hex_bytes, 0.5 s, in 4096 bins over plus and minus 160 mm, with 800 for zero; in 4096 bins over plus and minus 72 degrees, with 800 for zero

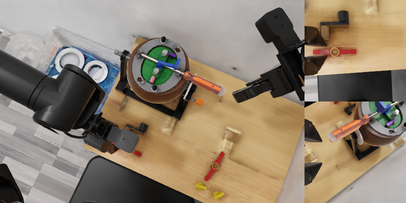R 232 647 175, -25 97 4, 84 19 51, 43. L -110 842 64, 16 98 -7, -45 1 -89, 19. Camera 884, 0 97 23, 100 0 0

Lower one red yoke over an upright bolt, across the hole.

8008008008008008009877E6804897800800800D2F
